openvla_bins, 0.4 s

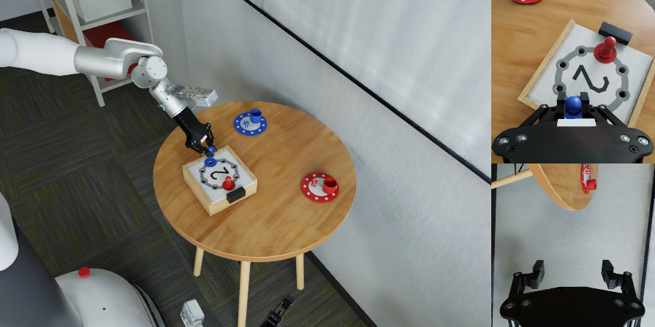R 71 297 801, 55 -29 78, 30 -81 -51, 65. L -97 -36 1104, 55 74 39, -47 66 -59, 15. Camera 911, 2 -66 -75

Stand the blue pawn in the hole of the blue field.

128 128 128 128 128 128 242 127 130 128 128 128 128 0
